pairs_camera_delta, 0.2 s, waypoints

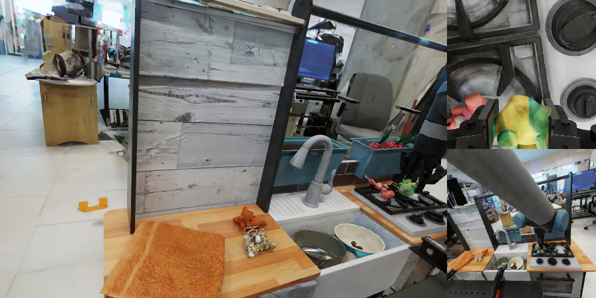R 574 108 756, -14 92 37, 17 39 -91, 32. Camera 490, 15 -92 -35

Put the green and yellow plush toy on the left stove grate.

position x=-3 y=+27 z=+9 rotation rx=-0.3 ry=+0.0 rz=+0.1 grip=-7
